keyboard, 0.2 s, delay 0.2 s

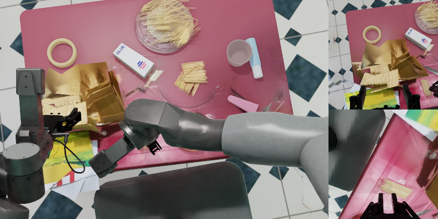R -42 1139 138, 0 100 -1, -58 1 82, 15. L -232 969 176, 3 84 54, 100 -3 0, 70. Camera 1164, 0 98 19, 100 0 0

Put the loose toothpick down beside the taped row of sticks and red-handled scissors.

R> a1 r21 w1 q1 z9
